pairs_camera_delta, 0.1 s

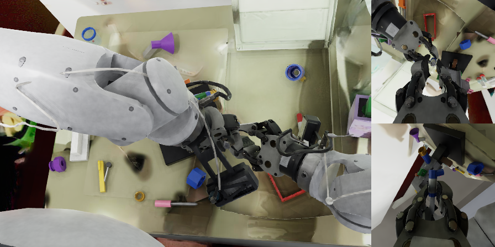R 94 18 750, -71 -36 60, -15 92 37, 19. L 70 32 693, 51 24 83, -80 47 36, 14. Camera 847, -23 -33 -92

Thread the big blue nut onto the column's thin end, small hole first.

R: position x=+0 y=+0 z=+0 grip=+14 | L: position x=+0 y=+0 z=+0 grip=-14
